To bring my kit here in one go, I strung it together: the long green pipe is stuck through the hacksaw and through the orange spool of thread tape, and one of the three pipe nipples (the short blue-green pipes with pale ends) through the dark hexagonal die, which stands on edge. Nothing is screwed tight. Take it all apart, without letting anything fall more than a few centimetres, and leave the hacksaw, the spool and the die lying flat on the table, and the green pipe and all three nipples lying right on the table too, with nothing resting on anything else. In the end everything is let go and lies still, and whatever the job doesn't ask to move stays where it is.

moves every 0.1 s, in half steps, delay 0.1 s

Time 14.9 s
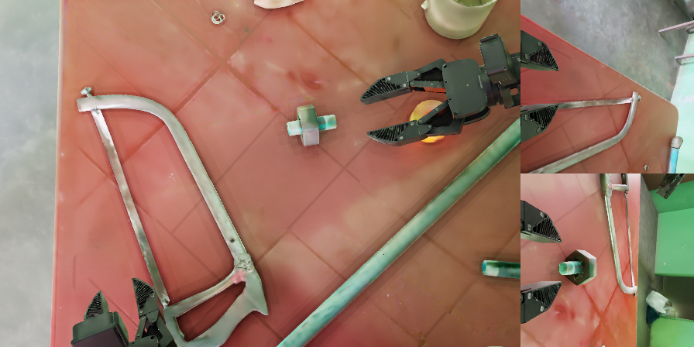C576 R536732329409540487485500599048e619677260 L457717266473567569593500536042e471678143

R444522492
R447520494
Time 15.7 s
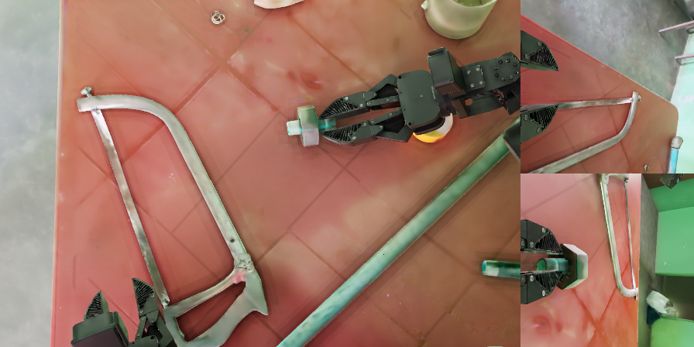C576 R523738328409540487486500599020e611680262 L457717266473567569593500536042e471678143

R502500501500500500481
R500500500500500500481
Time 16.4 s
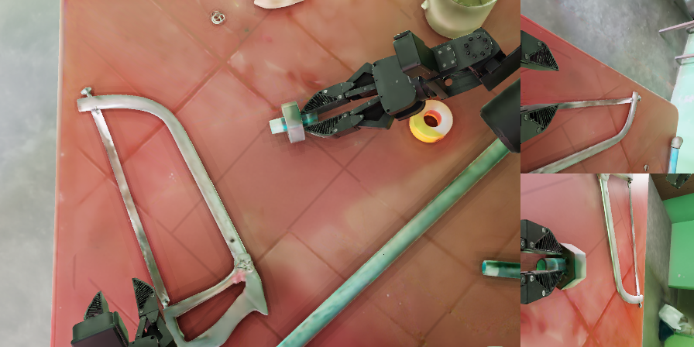C576 R514737330417551479476502597020e607679269 L457717266473567569593500536042e471678143

R466472502519490449490
R472472495519492447490
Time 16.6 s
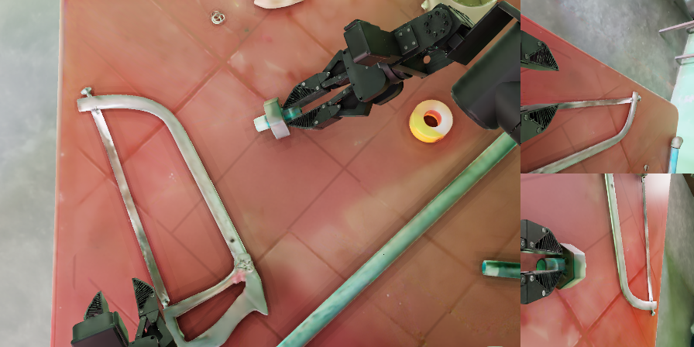C576 R510736331429567478472501596020e605677274 L457717266473567569593500536042e471678143

R469468492519492447490
R465468491521492448490
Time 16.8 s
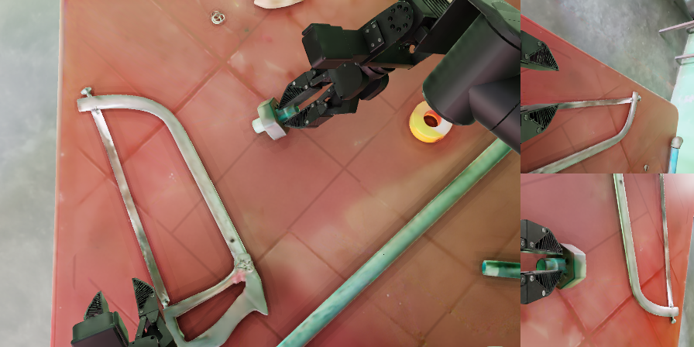C576 R509734331445582482471502596020e603674279 L457717266473567569593500536042e471678143

R461470491520490450490
R456474488520490450490
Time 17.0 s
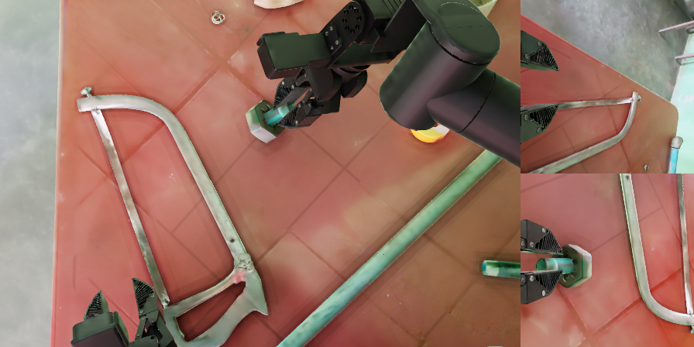C576 R507732330463592487469501595020e596671285 L457717266473567569593500536042e471678143

R457476490521492448490
R458482488521492448490
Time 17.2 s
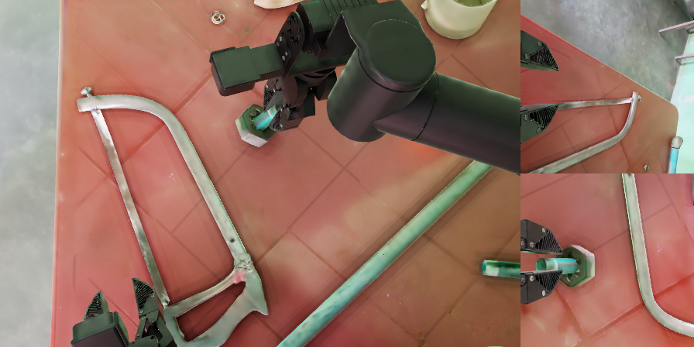C576 R504730329482598493467501595020e585667291 L457717266473567569593500536042e471678143

R457486490524490447490
R466478493521492454490e376422527
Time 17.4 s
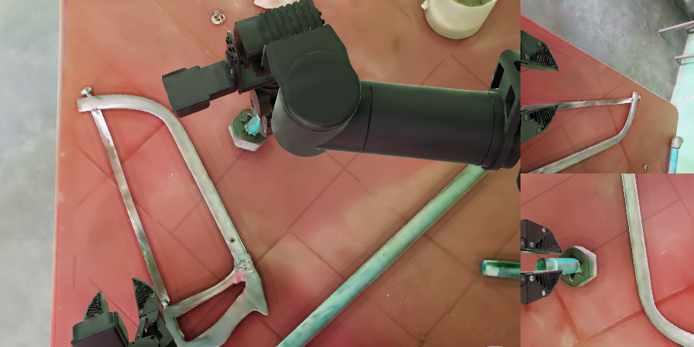C576 R500729327502600499466501594020e572662295 L457717266473567569593500536042e471678143

R473468498518494464490e395420519
R491450514513496479490
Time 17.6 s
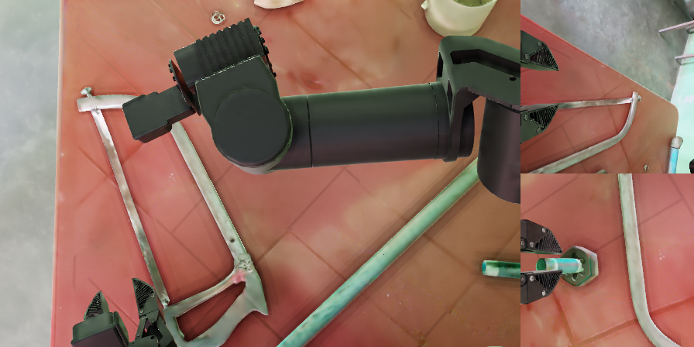C576 R497728325517598504464502593020e561655297 L457717266473567569593500536042e471678143

R501444515506498494490
R505466510
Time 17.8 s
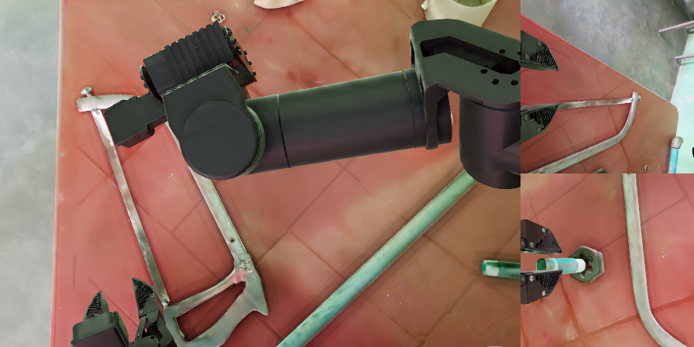C576 R496723326522597508463501593020e556649299 L457717266473567569593500536042e471678143

R502486507
hold
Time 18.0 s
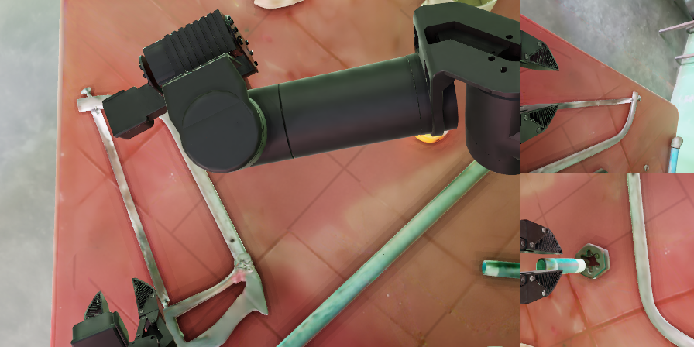C576 R497720327522597509463500593020e556646300 L457717266473567569593500536042e471678143

hold
hold
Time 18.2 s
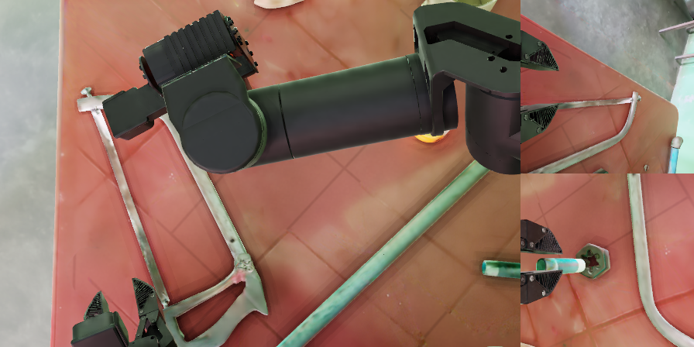C576 R497720327522597509462500593020e556646301 L457717266473567569593500536042e471678143

R500502506494506519490
R497504516488512538490
R503508522481518551490
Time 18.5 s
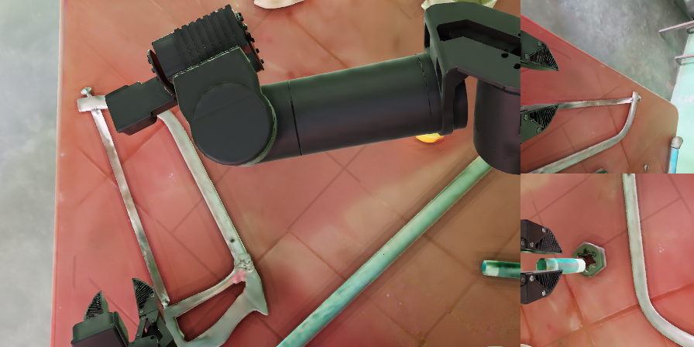C576 R496720328513599506464499593020e561649301 L457717266473567569593500536042e471678143

R500510519479518558490e612562484
R501516521480520561490e611572462
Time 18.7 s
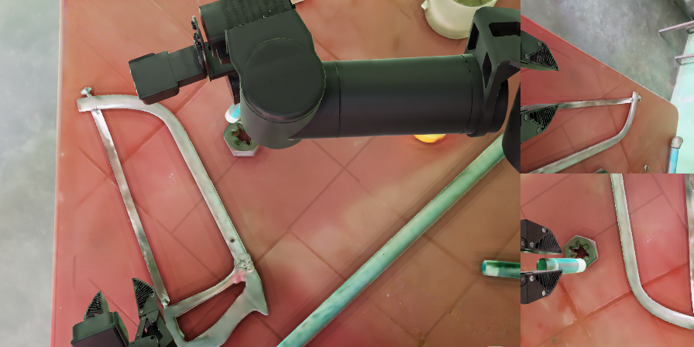C576 R495720330494600500470498595020e571654300 L457717266473567569593500536042e471678143

R503518524483520560490
R505534523485520560490
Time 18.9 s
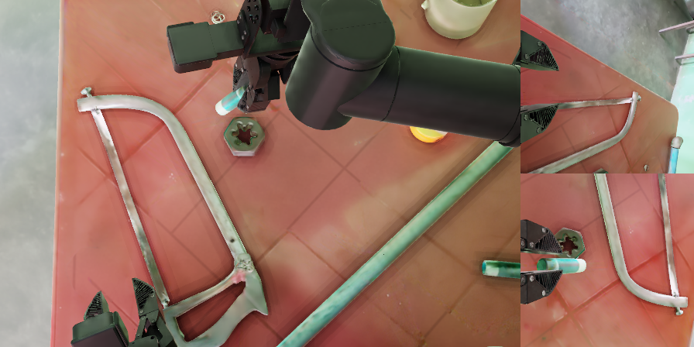C576 R494721333472596495476498597020e582661296 L457717266473567569593500536042e471678143

R508544528487520559490
R510552526487522559490
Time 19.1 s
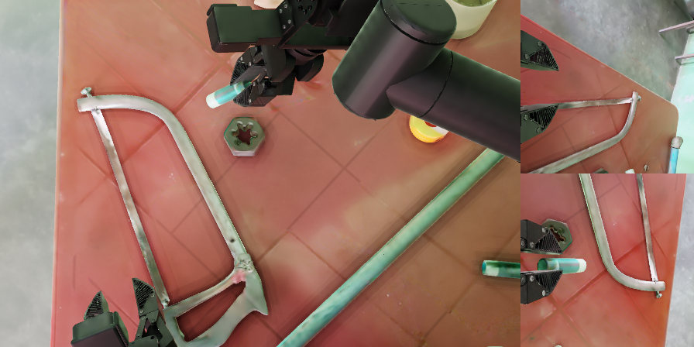C576 R493723336450586493482497598020e590669289 L457717266473567569593500536042e471678143

R512554529487522559490
R512558521490520558490
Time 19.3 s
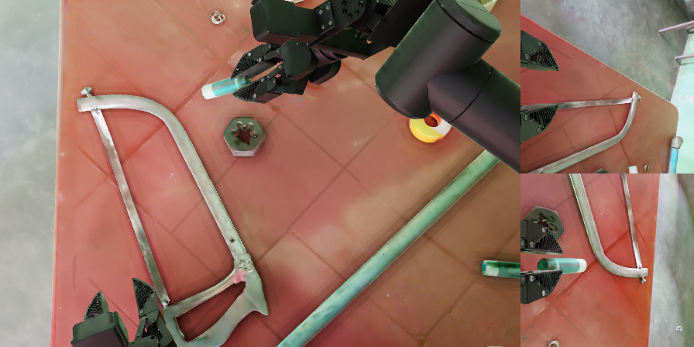C576 R492727339432573495489497599020e595676280 L457717266473567569593500536042e471678143

R511560518492522558490
R510564507493516542490
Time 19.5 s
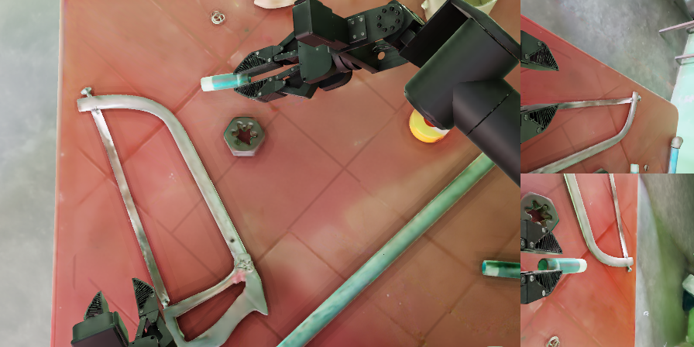C576 R492731342417555498496497600020e596680274 L457717266473567569593500536042e471678143

R510566501496512526490
R501532503498506514525
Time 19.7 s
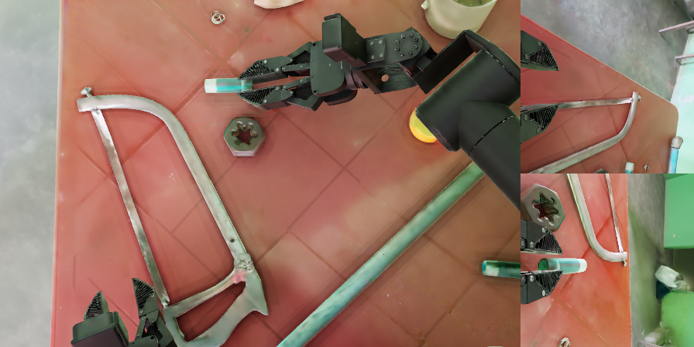C576 R493737342410544501501499600020e594682270 L457717266473567569593500536042e471678143

R499514502497502503525
R498496506502500501521
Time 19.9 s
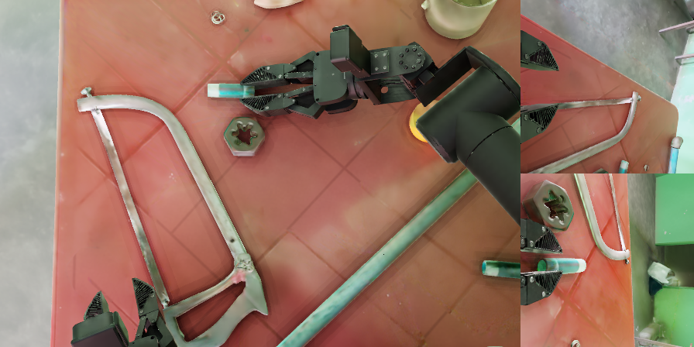C576 R494741342409541502503500600029e592683270 L457717266473567569593500536042e471678143

R499498502500500500508
hold
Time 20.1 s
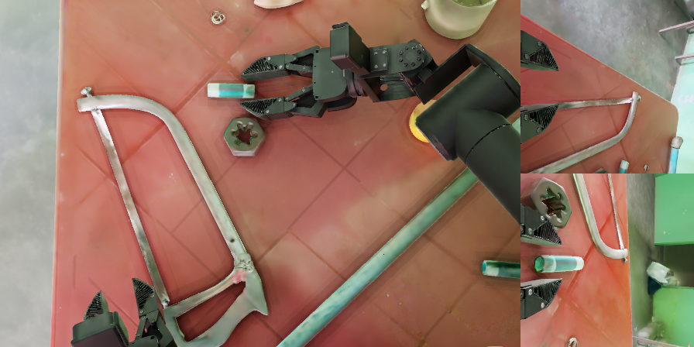C576 R493740343409541502503500600042e591682270 L457717266473567569593500536042e471678143

hold
hold
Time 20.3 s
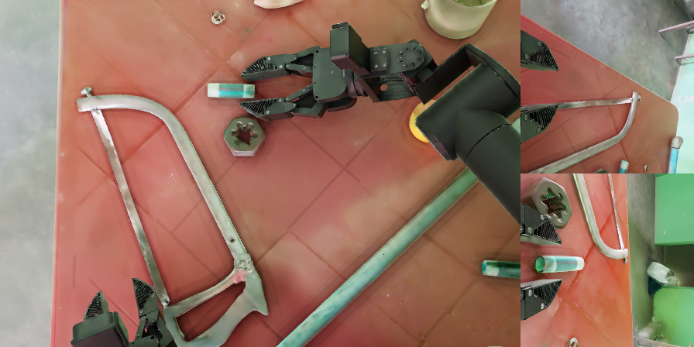C576 R494740343409541502503500600043e592683270 L457717266473567569593500536042e471678143

hold
R517480499
R534460498
R551450500
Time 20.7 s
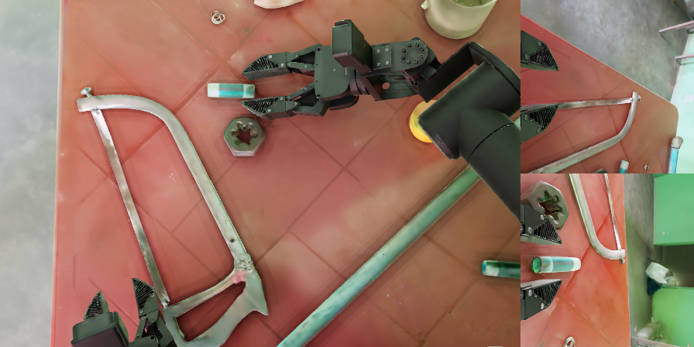C576 R495737343408540502502500600043e594683269 L457717266473567569593500536042e471678143

R556448497
R547456496
